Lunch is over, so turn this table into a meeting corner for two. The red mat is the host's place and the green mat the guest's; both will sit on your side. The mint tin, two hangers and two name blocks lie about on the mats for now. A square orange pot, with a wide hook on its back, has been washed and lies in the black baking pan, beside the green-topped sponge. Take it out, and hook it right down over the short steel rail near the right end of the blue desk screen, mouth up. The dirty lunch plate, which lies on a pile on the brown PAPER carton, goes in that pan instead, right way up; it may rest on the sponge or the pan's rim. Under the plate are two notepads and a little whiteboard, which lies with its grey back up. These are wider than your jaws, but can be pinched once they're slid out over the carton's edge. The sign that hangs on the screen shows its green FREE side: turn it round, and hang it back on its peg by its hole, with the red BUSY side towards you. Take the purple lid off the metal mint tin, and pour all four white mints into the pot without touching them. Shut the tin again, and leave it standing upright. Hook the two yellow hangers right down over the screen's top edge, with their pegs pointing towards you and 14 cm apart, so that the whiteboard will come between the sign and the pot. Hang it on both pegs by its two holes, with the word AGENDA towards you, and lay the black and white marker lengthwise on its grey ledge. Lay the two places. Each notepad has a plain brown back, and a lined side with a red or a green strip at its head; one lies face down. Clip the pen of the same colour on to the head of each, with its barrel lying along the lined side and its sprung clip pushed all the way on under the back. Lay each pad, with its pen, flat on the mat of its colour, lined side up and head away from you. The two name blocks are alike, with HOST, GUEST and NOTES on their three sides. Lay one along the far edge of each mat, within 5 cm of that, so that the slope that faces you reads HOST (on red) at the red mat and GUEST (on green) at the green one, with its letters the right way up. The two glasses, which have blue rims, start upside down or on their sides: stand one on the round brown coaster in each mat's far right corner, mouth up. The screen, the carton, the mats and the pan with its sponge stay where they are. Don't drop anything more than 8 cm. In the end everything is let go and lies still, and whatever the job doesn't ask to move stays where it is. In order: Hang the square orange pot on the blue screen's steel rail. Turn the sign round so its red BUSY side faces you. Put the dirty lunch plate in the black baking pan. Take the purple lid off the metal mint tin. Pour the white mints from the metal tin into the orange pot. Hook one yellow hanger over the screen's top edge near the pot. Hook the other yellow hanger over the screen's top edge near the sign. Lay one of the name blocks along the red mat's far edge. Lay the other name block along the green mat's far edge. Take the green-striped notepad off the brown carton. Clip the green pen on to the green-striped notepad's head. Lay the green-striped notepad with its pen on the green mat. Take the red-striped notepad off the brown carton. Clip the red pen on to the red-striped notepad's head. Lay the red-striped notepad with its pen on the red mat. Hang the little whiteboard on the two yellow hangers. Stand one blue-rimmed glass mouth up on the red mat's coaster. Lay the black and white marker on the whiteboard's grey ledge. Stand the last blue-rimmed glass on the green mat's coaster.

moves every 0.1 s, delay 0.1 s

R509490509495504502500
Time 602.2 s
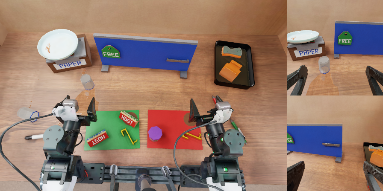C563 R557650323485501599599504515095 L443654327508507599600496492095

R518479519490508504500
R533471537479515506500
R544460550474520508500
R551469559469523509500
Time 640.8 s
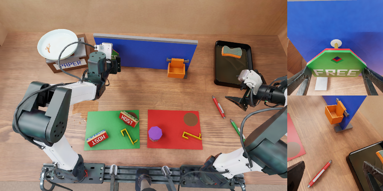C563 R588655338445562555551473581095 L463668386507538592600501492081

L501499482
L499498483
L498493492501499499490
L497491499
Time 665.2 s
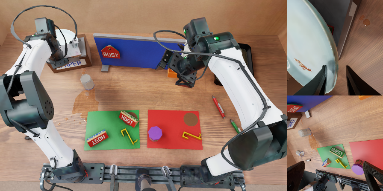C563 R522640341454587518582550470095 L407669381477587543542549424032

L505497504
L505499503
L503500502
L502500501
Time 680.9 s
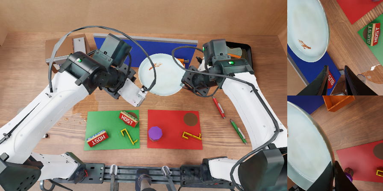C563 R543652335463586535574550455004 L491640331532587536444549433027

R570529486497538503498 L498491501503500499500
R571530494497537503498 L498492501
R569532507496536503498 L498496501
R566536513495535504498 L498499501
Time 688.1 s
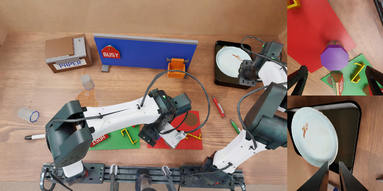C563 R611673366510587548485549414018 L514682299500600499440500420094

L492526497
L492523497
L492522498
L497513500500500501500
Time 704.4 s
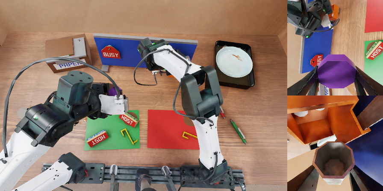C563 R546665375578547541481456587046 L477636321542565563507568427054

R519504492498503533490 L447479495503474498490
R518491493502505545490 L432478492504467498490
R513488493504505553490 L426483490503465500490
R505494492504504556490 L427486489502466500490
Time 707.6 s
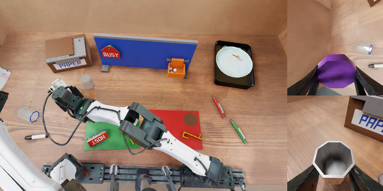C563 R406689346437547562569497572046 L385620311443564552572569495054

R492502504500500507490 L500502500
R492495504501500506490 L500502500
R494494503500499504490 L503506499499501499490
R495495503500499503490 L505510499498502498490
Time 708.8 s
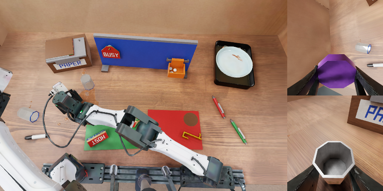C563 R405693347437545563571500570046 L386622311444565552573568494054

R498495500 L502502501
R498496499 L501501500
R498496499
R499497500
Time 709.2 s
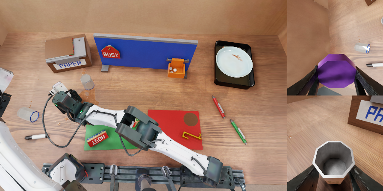C563 R405693346436545563571501571046 L387622311445565552573568493054

R499497500
R499497500
R500497500
R500497501
R500497501
R500497500
R500497500
R500497500
R500497500
R500497500
R500498500
R500497500
R500498500
R500498500501500500524
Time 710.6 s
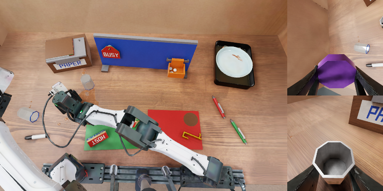C563 R404693346436545563570501571046 L387622311445565552573568493054

R500498500501500500524
R500499500500500500520
hold
hold
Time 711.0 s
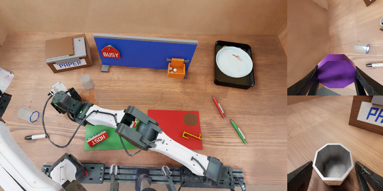C563 R404692346436544563570501571069 L387622311445565552573568493054

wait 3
R503488497501499501500
R505477495501499502500
R511473489
R516470486
R526467479 L508522508499501493490
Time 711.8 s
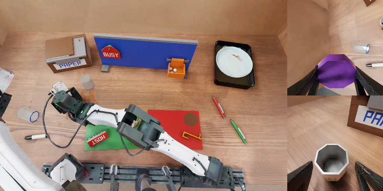C563 R407687345435543563570502571069 L387622311445565552573568493054

R533468470 L516543515498502486490
R547463477497500498500 L523564524499501477490
R558458488495500497500 L526569529501498471490
R563451494494501498500 L527569532503495469490
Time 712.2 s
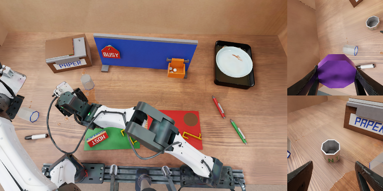C563 R421675337436546561569501572069 L393638317460576551584553487054

R563449494494500500500 L528570531503493467490
R562452493494500500500 L529569530504492467490
R561457489494499499500 L530568530503492466490
R560460487495498497500 L530566528502493467490
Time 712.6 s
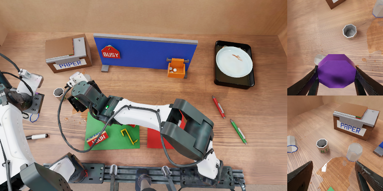C563 R441655334436549559570504571069 L401662327484586548597523491054

R560460487495498497500 L530562527501493469490
R559460488495498497500 L517540528500494480490
R558460488495498498500 L504521529499494490490
R543474489496498498500 L495505521500494497490
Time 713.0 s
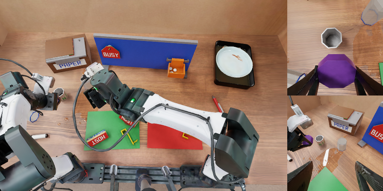C563 R461638330438554557570507571069 L407680334503590544600499495054

R528488489496499498500 L489495514502494501490
R512506492497498496500 L490492508503495502490
R505513497497499496500 L491494506502497502490
R502512499498499497500 L492494506502498502490
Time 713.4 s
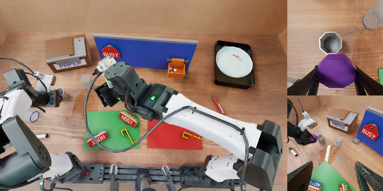C563 R468632327437555555570508571069 L407680337503590544600497498054

R502511499498499497500 L493494506502498502490
R502511500 L494494506502498502490
R502510500 L494494506502498502490
R502509500 L494496505501498502490
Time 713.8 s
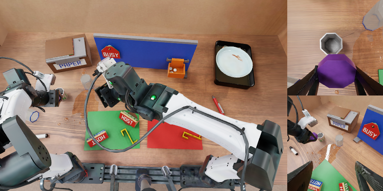C563 R468632327437556554569509571069 L406679338502589545600498499054

R502509500 L496498503
R502509500 L497499501
R501507500
R500505500
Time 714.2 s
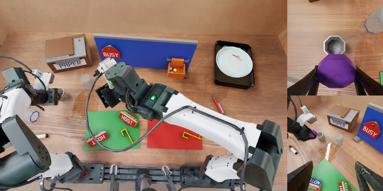C563 R468633327438557554569508572069 L405678338501589546600499500054

R500503500
R500503500
hold
hold
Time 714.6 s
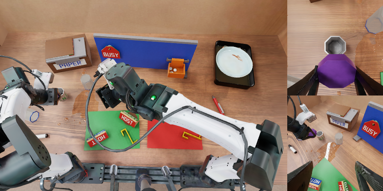C563 R468634327438557554569508572069 L405679339500589546600499500054

hold
L500503502
L500505505498500500490
L500507506
L500507507497500500490
L501507507497500500490
L500506508497500500490
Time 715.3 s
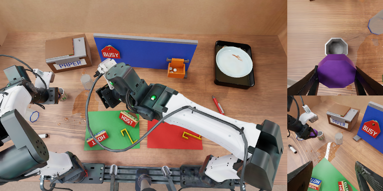C563 R468634327438557554569508572069 L404681341500590543600499501054

L502507506496500500490
L502508504495500499490
L502508504495500499490
L502507504495500500490
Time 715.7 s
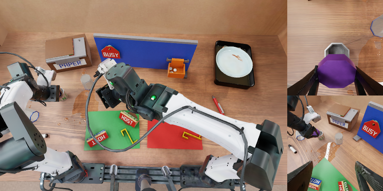C563 R468634327438557553569508572069 L404683343501592540600499501054

L502505502496500500490
L502505502
L501505503
L502506504
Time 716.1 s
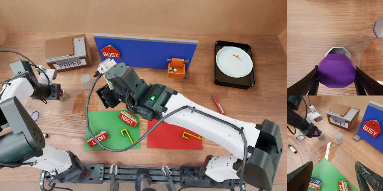C563 R468634327438558553569508572069 L404684345500593538600500501054

L502504502
L502502500
L502501500
L502501500
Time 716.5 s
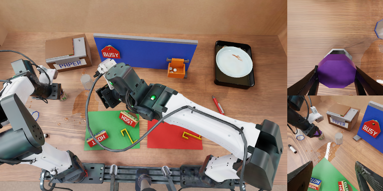C563 R468634327438558553569508572069 L404685345500593537600499501054

L502501500
L502501500
L502501500
hold
L501501501498500500490
L500501503497500500490
L500501504496500500490
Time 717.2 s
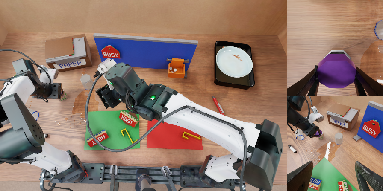C563 R468634327438558553569508572069 L404685346500593536600500501054

L500501503496500500490
L500501503496500500490
L500501503496499500490
L500502503494499500490
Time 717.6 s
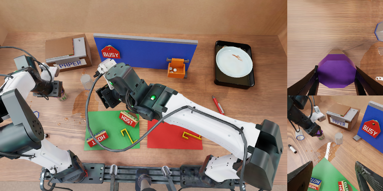C563 R468634327438558553569508572069 L404686348500595532600500500054

L500502502492499500490
L499503502491500500490
L499503502490500500490
L499504502490500500490
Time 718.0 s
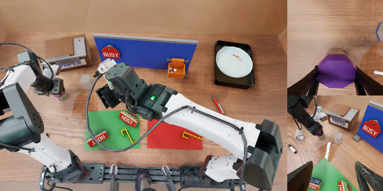C563 R468634327438558553569508572069 L405687349501598522600499500054

L499504503489499500490
L498504502489499501490
L498504501489499501490
L498505500489499501490
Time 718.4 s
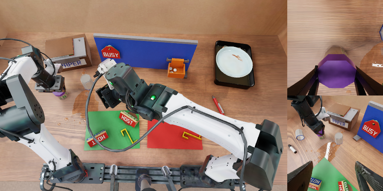C563 R468634327438558553569508572069 L405688350501599510600499500054

L498505500489500500490
L499504500493500501490
L499502499497500501490
L499501498
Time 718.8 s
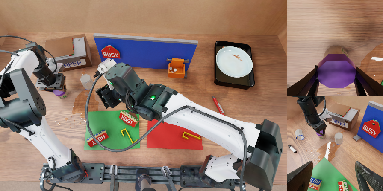C563 R468634327438558553569508572069 L405689350501600502600499500054

L499501498
L499501498
L500501498
L500501498
L500501498
L500501498
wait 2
R513506502498504499500 L500501499499500500522
R527512504496507497500 L500501499499500500522
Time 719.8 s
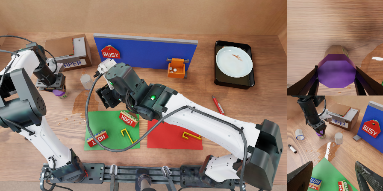C563 R469635327439558553569508572069 L404689350500600501600500500056

R547501509495512498500 L500501500500499500519
R560479514497515502500
R563450519502517508500 L500490502502500500500
R563438520504517510500 L499481502503500501500
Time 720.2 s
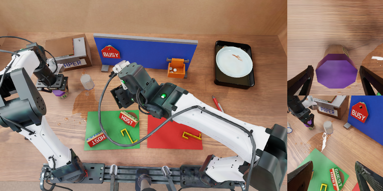C563 R486637330450565557579508561069 L404689350500600500600500501075

R563446519504516508500 L499471503503500501500
R562449519504515506500 L499464504504500501500
R561450517504514506500 L515466491503498502500
R559451515504514506500 L531471476501495503500
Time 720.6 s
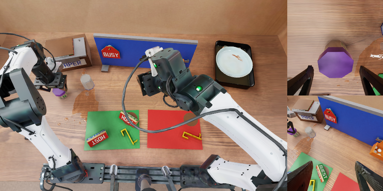C563 R509628337462566565590510543069 L405683349501600499600499502075

R547456511505510505500 L549481465501492504500
R536460507505507505500 L557494461501489505500
R519468502506502504500 L560502459502486506500
R508472499506499504500 L559504461503484507500
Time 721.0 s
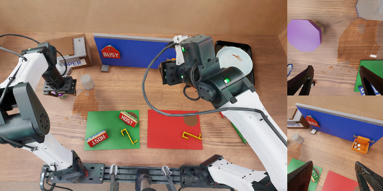C563 R524623340470566569595511530069 L424680336497600498600503506075

R501475496506498504500 L557503460505483507500
R501475497506498503500 L555504460506481507500
R501476497506499503500 L554505460508480506500
R501475497506499503500 L554506461509479505500
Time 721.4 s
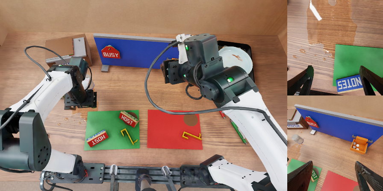C563 R524621340469566569594511532069 L445681322490600501598510515075

R501480497505499503500 L553506462511479504500
R501488498503499502500 L552506463512478503500
R501496499 L551508463512477503500
L550510463511476503500
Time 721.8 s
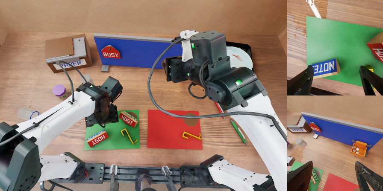C563 R524616339467561571594512533069 L465683309486599508596511524075

L554505468513476498500
L559501473515476495500
L550498480514478494500
L539497485512480495500
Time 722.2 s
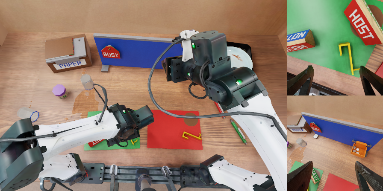C563 R524616339466561571593512533069 L484684296486598517592506538075

L519498493509485496500
L508498500506489497500
L502498504504493498500
L502498504503497499500
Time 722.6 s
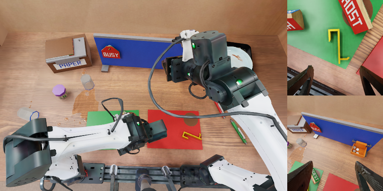C563 R524616339467561571593512533069 L489684293486597520587502549075

L502498504503498499500
L502498504
L501499503
L501499502
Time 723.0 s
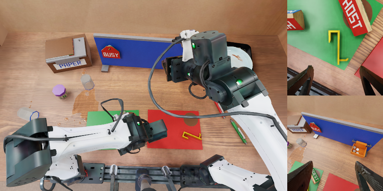C563 R524616339467561571593512533069 L489684294486597522586501551075

hold
hold
hold
L491513502499501502473
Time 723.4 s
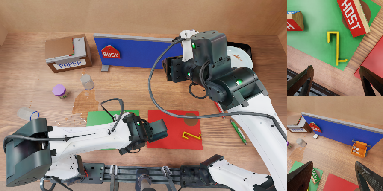C563 R524616339467561571593512533069 L489684294486596522586501551075

L482526504497500504473
L477533503496501506486
L477534502496501508500
L482529501497502506500
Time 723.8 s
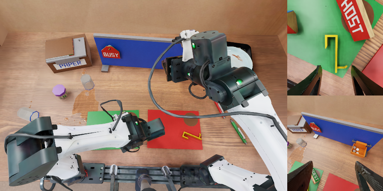C563 R524616339467561571593512533069 L488690297487597523586499551048

L483526500497501506500
L483523499497501505500
L486521499497500504500
L493513500498501502500
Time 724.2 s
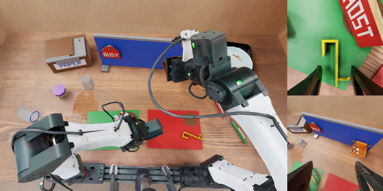C563 R524616339467561571593512533069 L487696298487597523586499551048

L501506501499501501500
L500504499
L499503499
L499502500
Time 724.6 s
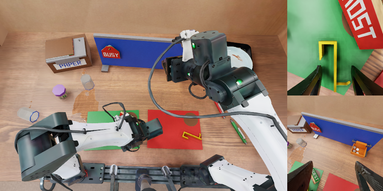C563 R524616339467561571593512533069 L488697299487597523586499551048

L499502500
L498502500
L498502500
L499502500
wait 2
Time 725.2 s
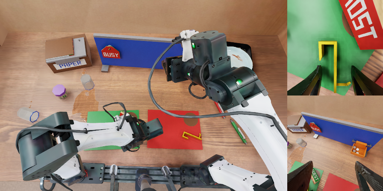C563 R524616339467562571593512533069 L488698299487597522586500551048

hold
L500500499500501500460
L500500499500501500460
L499500500500500500474
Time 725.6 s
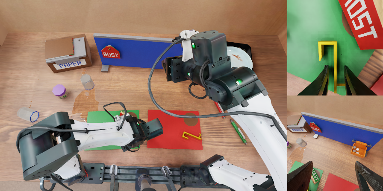C563 R524616339467562571593512533069 L488698299487597522586500550007

L499500500500500500493
hold
hold
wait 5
R485511503492494500490 L505478502501500497497
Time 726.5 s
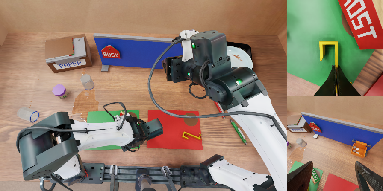C563 R524616339467562571593512533069 L488698299487597523587500550003

R471521506484488501490 L511457505503500494497
R450530507475477504495 L513441515510504490497
R437532504469469507500 L512438523516508487497
R427528497470465510500 L498451531525516490497
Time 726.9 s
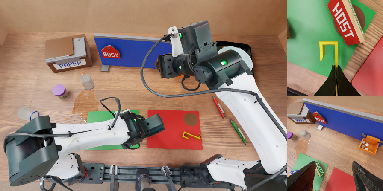C563 R513626343457577547588523543060 L491683301497596529588489547003

R422525490472464512500 L488463539532521491497
R440527488481475510500 L484468543537525492497
R456530489490485507500 L482469541537527496497
R476518489496492504500 L485466541539529498497
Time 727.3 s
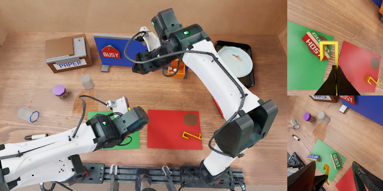C563 R495635346442580516573541555060 L492668316528574561586453518003

R489514488496495501500 L487468539539530500497
R494513489496497500500 L492476535537532502497
R495514490496497499500 L499484530534534503497
R497504493498497501500 L505492520527532504497
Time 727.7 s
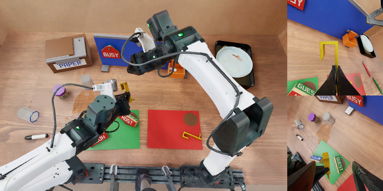C563 R493636345441579515571542556060 L487652336547533582579444477003

R498493495500498503500 L509499511520529505497
R499492496501498503500 L512505499510522504497
R499493496501498502500 L512508492504516503497
R499493497 L510508489500511502497
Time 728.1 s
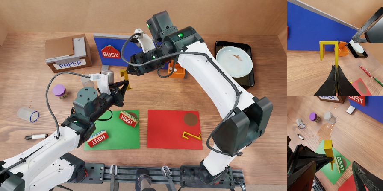C563 R492636344440579514570544557060 L488650340561520577574452453003

R500494497 L506506493500507501497
R500493497 L504506494499505501497
R500494497 L502507495499504501497
R500494498 L502505496
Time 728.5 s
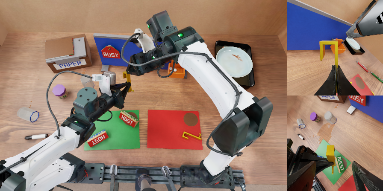C563 R492636344439578514569544557060 L489650339565520574572453449003

R500494498 L501504498
R501494498
R501494499
R501494499
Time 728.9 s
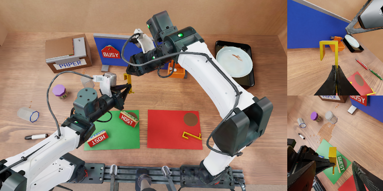C563 R492636344439578513569544558060 L489651338566521572571453448003

R500496499
R500497500
hold
hold
